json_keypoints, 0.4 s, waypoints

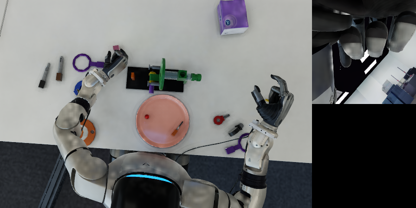R 302 -279 269, 80 56 -20, -57 62 -53, 39, tips -15 -72 126, -14 -123 125, -1 -82 78, 13 -84 74, 29 -88 66. L 407 176 42, 79 26 -56, 31 -95 0, 33, tips 20 67 134, 18 113 133, 20 80 83, 32 82 74, 44 86 63. Camera 132 -11 899, 12 2 -99, 13 -99 0
{"right": {"points": [206.0, -346.6, 292.9, 319.0, -297.3, 284.4, 285.4, -260.6, 253.3], "thumb": [-14.5, -71.5, 126.0], "index": [-14.4, -123.1, 124.8], "middle": [-1.3, -82.3, 77.8], "ring": [13.1, -84.4, 73.5], "little": [28.5, -88.4, 66.3]}, "left": {"points": [312.1, 145.6, 109.0, 414.9, 151.0, 41.8, 398.3, 201.6, 41.6], "thumb": [19.6, 66.8, 134.2], "index": [18.2, 113.1, 133.0], "middle": [19.5, 80.1, 82.5], "ring": [32.1, 82.4, 74.2], "little": [44.3, 85.8, 63.2]}}

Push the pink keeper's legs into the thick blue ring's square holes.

{"right": {"points": [206.0, -346.4, 292.9, 319.4, -297.7, 285.0, 285.0, -260.1, 253.0], "thumb": [-14.4, -71.9, 125.9], "index": [-14.3, -122.7, 124.8], "ring": [13.1, -84.4, 73.4]}, "left": {"points": [332.4, 149.3, 95.7, 435.2, 155.6, 29.0, 419.3, 204.4, 28.9]}}
